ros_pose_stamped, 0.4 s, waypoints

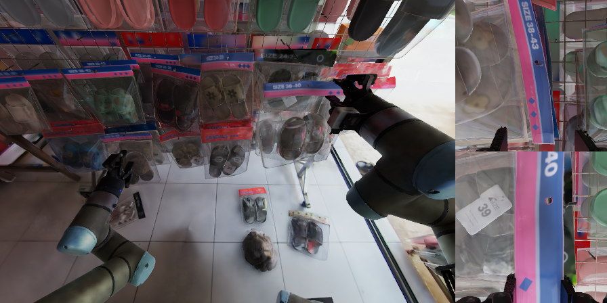R 565 -339 912, 99 0 -14, 14 0 99, 39. L 551 352 631, 99 -1 -13, 13 0 99, 62. Camera 167 -13 1150, 61 -5 -79, -5 -100 2
right_pose: {position: {x: 0.5654, y: -0.3393, z: 0.9122}, orientation: {x: 0.534, y: 0.534, z: 0.464, w: 0.464}}
right_gripper: {position: 0.0390}
left_pose: {position: {x: 0.5507, y: 0.3523, z: 0.6314}, orientation: {x: 0.534, y: 0.528, z: 0.464, w: 0.469}}
left_gripper: {position: 0.0616}

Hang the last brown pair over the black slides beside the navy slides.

right_pose: {position: {x: 0.6198, y: -0.3369, z: 0.9463}, orientation: {x: 0.514, y: 0.523, z: 0.486, w: 0.476}}
right_gripper: {position: 0.0000}
left_pose: {position: {x: 0.5507, y: 0.3524, z: 0.6316}, orientation: {x: 0.534, y: 0.527, z: 0.465, w: 0.470}}
left_gripper: {position: 0.0622}
